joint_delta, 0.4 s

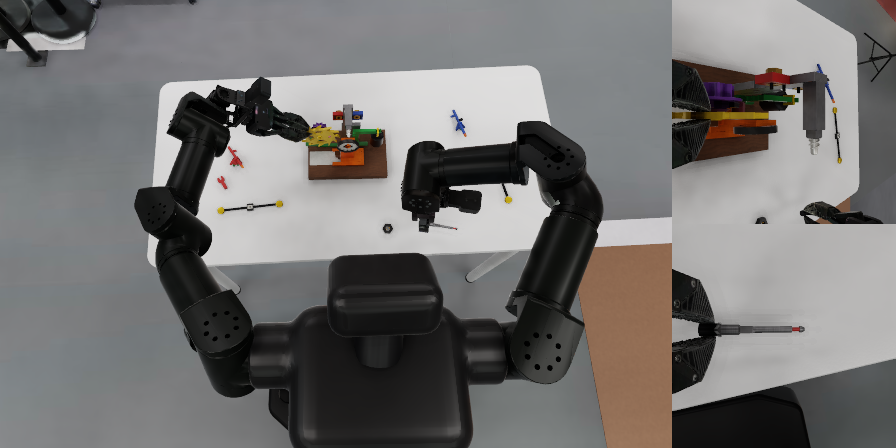R joints -99 -29 119 -108 94 -73 3, 355 -183 53, -1 -18 -98, -98 18 -2, 12. L joints -65 34 -62 -48 29 -2 -76, 577 130 159, 0 -81 -59, -100 0 0, 6. Camera -24 57 1250, 30 0 -95, -2 -100 -1

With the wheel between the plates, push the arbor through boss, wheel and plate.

R483375479475250588741488 L500500500500500500500494
